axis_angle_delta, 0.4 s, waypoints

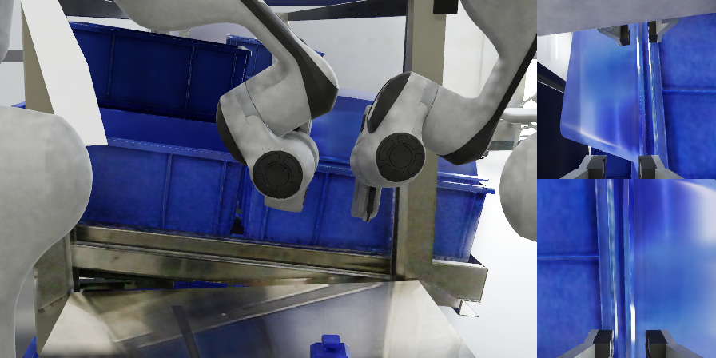R 638 -199 199, 97 -5 -25, 24 -17 96, 22. L 614 -73 236, 97 -23 -6, -2 16 -99, 24. Camera -470 73 451, 97 -8 -24, -8 -100 0

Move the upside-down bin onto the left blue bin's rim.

right position: 0.8 -0.1 0.0; rotation: 0.17 0.99 0.01 3.3; gripper: 2.2
left position: 0.1 0.0 0.0; gripper: 2.4
